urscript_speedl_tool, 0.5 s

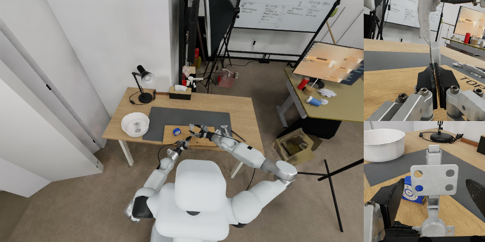R 103 987 707, -74 28 62, 63 -4 77, 72. L 94 1073 681, 63 -6 78, 74 -26 -62, 2. Camera 1162, 2 79 62, 100 -2 0

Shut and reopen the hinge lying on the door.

speedl(in_tool([0.006, -0.002, 0.002, -0.01, -0.44, 0.01]), a=5) # right
rq_move(72) # right
speedl(in_tool([0.019, -0.072, 0.000, 0.00, 0.00, 0.90]), a=5) # left
rq_move(255) # left
